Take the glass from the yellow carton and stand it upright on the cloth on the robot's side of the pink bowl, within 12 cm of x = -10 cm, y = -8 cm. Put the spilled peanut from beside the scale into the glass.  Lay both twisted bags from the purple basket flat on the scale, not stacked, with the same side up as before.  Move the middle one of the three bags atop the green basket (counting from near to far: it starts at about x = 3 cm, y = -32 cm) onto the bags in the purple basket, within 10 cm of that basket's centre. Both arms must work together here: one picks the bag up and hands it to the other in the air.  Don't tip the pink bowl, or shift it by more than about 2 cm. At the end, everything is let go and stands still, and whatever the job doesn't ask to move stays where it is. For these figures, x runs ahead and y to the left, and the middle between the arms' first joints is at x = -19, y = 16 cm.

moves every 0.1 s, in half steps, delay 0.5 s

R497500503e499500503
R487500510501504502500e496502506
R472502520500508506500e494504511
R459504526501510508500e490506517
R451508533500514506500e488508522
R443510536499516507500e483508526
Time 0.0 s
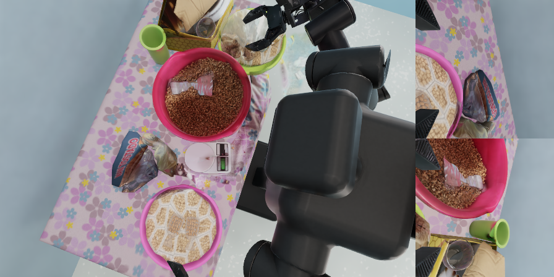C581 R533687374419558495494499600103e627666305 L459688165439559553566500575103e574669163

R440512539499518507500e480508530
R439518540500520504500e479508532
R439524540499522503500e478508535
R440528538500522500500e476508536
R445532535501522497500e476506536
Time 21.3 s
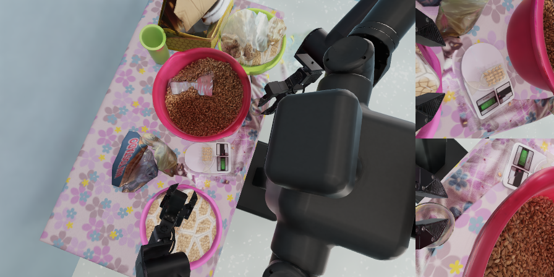C581 R563728313463591480465506593031e624599361 L479718221518587546591502459067e504618129

hold
hold
R498502496e497502503
R491504489499502503500e489512509
R482508477495502504500e475524519
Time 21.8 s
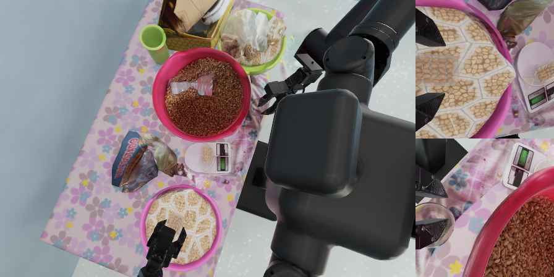C581 R563728313463591480465506593031e624599361 L471717192514593535593500462067e517611122

R474514467493502503500e462536528
R469518461493502503500e447548535
R465522452493502503500e434558535
R467526445494502502500e423568534
R465526441494502502500e410572528
R470528437e402574520
R474532437497500497500e394576511
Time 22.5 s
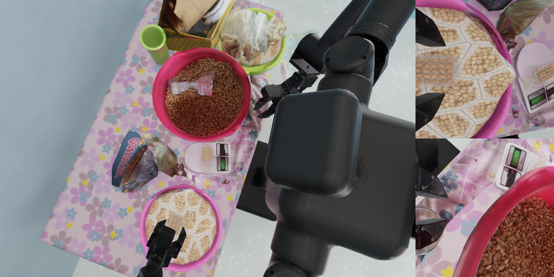C581 R559729310461590479466507594031e619604364 L471717192514593535593500462067e517611122

R477532438500500496500e385576499
R480532441505498496500e387574488
R487530443507496495500e389568476
R492528449509496494500e391560467
R494526455509496496500e396554458
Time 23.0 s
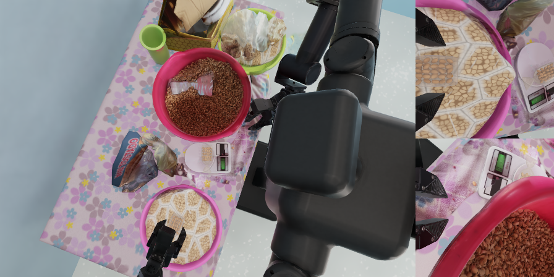C581 R549736296458588477470510595031e596623372 L471717192514593535593500462067e517611122

R495522461512496497500e408546453
R500518468512494497500e419538451
R498512473511494500500e432530454
R499510481511496500500e447522459
R500508485508496499500e461516468
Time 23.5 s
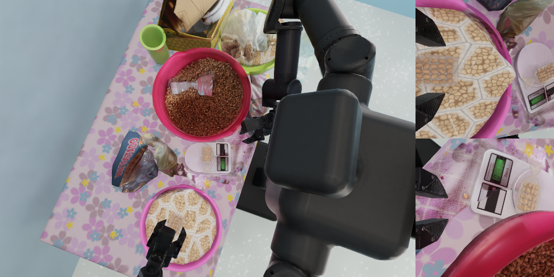C581 R544744283462591484471505596031e568640367 L471717192514593535593500462067e517611122

R501504491e479510480
Re493504492
hold
R503502503
R503502501
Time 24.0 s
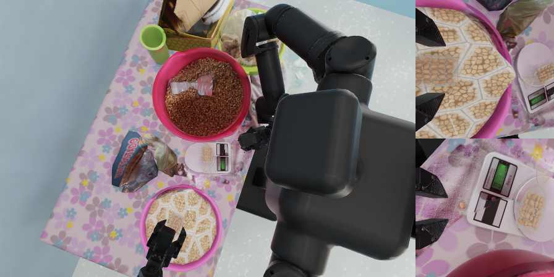C581 R543748277464593493468495595031e550648357 L471717192514593535593500462067e517611122

hold
hold
hold
R494502496503510490491 L498506496498498501500
R486504493506518478491 L500512494
R472498483504520477493 L501516493498500501500
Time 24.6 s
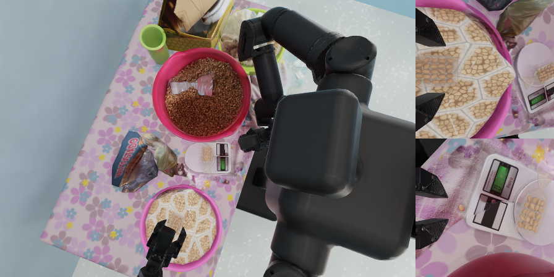C581 R543748276464593493467494594031e547649354 L471717192514593535593500462067e517611123

R465496484502520480500 L503518492497500499500
R469500487503518481500 L504518494
R469502489503516481500 L502518495498498501500
R475508491503514486500 L502520495
R475510491503512490500 L505518496
R486516493501508491500 L505518496
R488518492500504496500 L504518498497500499500
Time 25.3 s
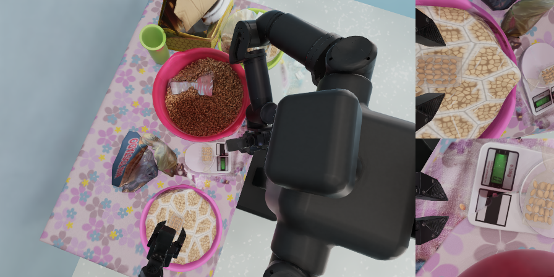C581 R542750275482598502481495598023e542649351 L470719191513593534593500463067e516611123

R495522498e486502486 L504520498
R498524496e489502489 L503520501
R499520503 L504520498
R498514501 L504520498
R501510497 L504518498
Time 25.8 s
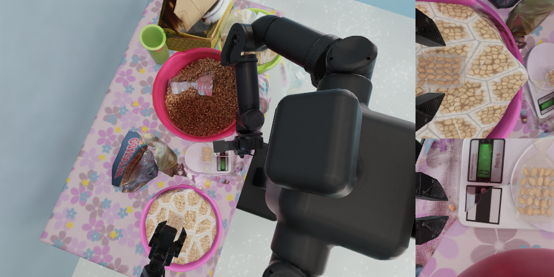C581 R537753273496600506492493599023e537649347 L470724190512594533593501464067e515612123

R501506497 L503516501
R501504497498500501493 L503510501500500500475
R499504498498500501493 L504506500500500500475
R500504500498500501486 L504504498499500498481
R499506503500500500489 L504502498499502498490
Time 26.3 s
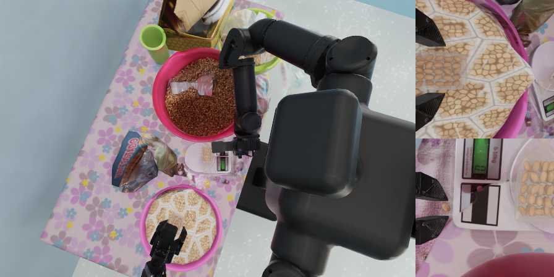C581 R536757273497600507493493599022e536650344 L470728190512594532593501464067e513614124

R500506506502500499493 L504502498499502498490
R499506507 L504502498499500498490
R499494507 L504490498
R500482506 L504480498
R501474502 L498470501
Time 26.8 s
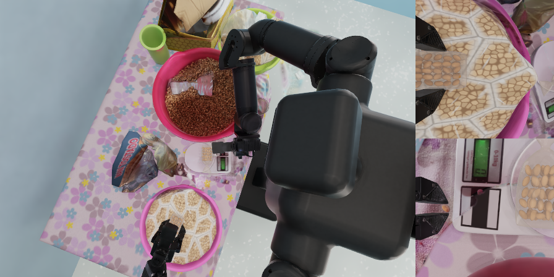C581 R536758272497600505492495600012e536650344 L470730190511594532593501464053e512614124

R498472496499498503490 L492466501
R496474495498492505490 L490468502497498503490
R495476493497488508490e483480500 L491468504493496505490
R498478494497482510490e480478499 L492466507491496506490
R497480493498476512490 L490466508491498506490
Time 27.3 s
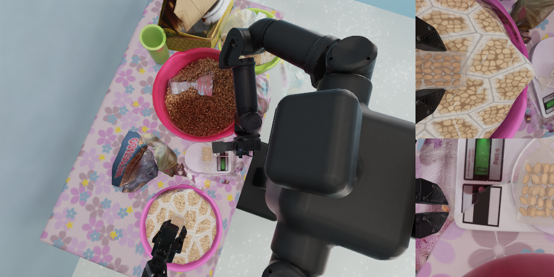C581 R537756273497600506492493599011e536650345 L472728190513594531593499464052e513614124

R500488496499482507490 L490476508493498505490
R501494497498488505490 L491484506496498506490
R498494496498490505490 L495488504
R500494496500492504490 L493488503497500503490
R498496496500492504490 L492488501
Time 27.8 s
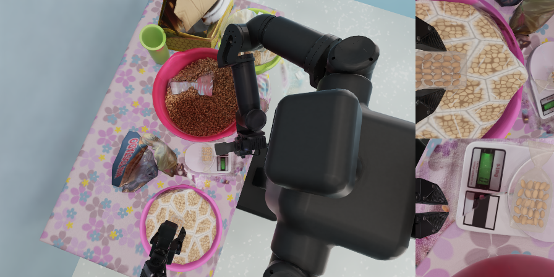C581 R536750272490599504482494598011e533646346 L471721190511596526594498466052e516612123

R500496496498490505490 L494488507497498503490
R500494496498490505490 L493488505
R503496497499492503490e489490494 L494488507499500503490
Re489492494 L494492502
L495496504
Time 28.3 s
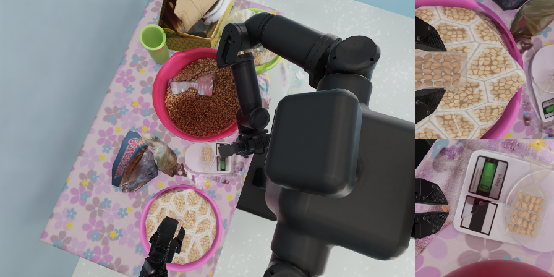C581 R536748271485599502473494596011e532645345 L470718191508597522595499468052e516611123

L494496502
L494496502
L496496502
hold
hold
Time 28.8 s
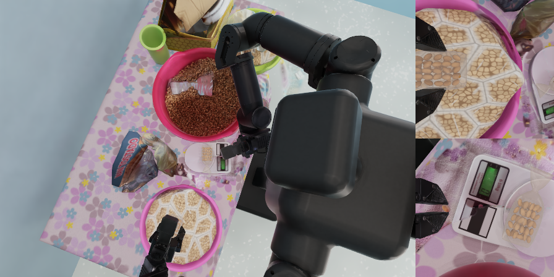C581 R536748271482598501467493594011e530643345 L470717191507598520595499469052e516611123

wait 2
R505496502500494500490e494492500
R522488511501474497490e481472501
R544478529505452491490e468444500
R562468561512436487490e457420500
R573458600518428482490e455400497
R578450639524428479490e459388495
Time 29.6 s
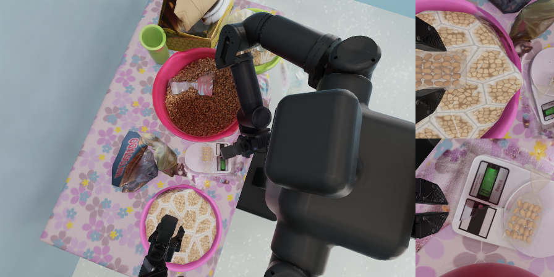C581 R536748271482598500467494594010e529642345 L470716192507598521595500469052e515611123

R573442663530434477490e469386493
R564436666533446476490e479396491
R541440639528460480490e488416492
R521458589519478488490e495444493
R504482537507492497490e498476496
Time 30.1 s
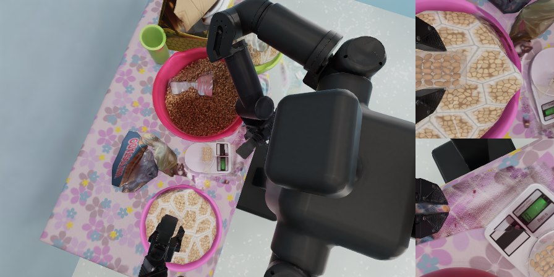C581 R553740285496600502424495565010e522626344 L470716192507598521595500469052e515611123

R500496511
hold
hold
hold
L499502518502500499490e489506505
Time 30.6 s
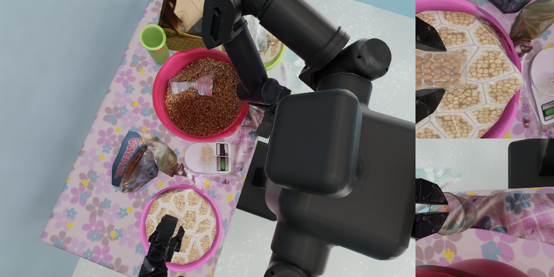C581 R566728316508597524405500533010e517606343 L470716192507598521595500469052e515611123

L496504564512502497490e465518514
L496506629524504496490e437532530
L502504674530504494490e416544547
L518500698533506491490e409554563
L533492703534506488490e413556572
L545486685529504486490e426552573
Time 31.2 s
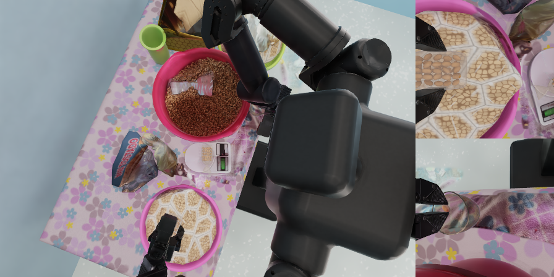C581 R566727317508597524405500532010e517605342 L470716194507597522595500469052e513612124

L544484646523504488490e444542564
L533488592514502492490e465526542
L515498537505500496490e486512519
L505500511
hold
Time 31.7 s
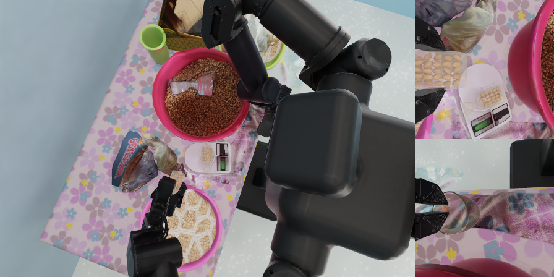C581 R566727317508597524405500532010e517605342 L473715239514587548595502468052e495622136

hold
hold
hold
hold
hold
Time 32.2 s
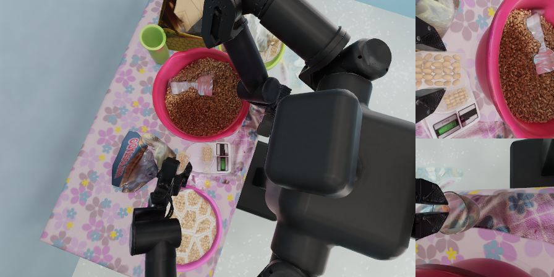C581 R566727317508597524405500532010e518605344 L478713255519582555595500467052e488628145

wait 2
R499506503494508502490 L502512504498498501490
R496512506488516507490 L503522507494494500490
R498514512488520507490 L508528510494492500490
R503514512487520505490 L509526511494494500490
R500514511488520507490 L512528508494494500490
R499514513490520506490 L508526510496492500490
R498514512490516506490 L509528507496492500490
R496514512491516506490 L507526508494492500490
R499516509493514503490 L510526509494494500490
R497518508493512503490 L507526512494494500490
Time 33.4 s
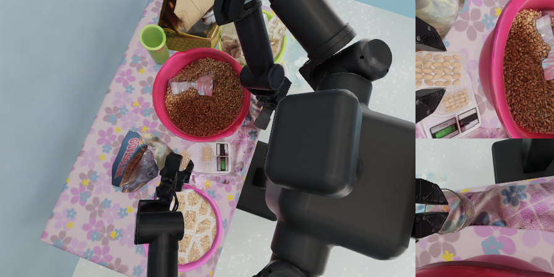C581 R565730318505599512410499544010e528602355 L478719257514584552596500473052e486631148

R499518507494508502490 L508528510494492500490
R499516507497506503490 L507526512494492500490
R502518504 L510526509494492500490
R504518500500504500490 L507526512496494500490
R502520499 L508528510496494500490
